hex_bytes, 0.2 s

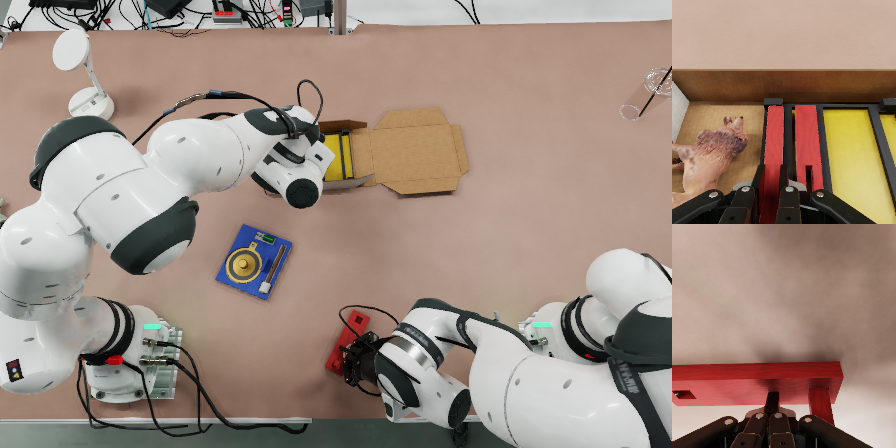R 7 1007 46, -54 79 30, -48 0 -88, 0. L -102 1012 574, -6 75 66, 100 0 9, 16. Camera 1037, -1 94 34, 100 1 0

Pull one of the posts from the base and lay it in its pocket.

800800800800800800FFF8198047E87F68047FCF69
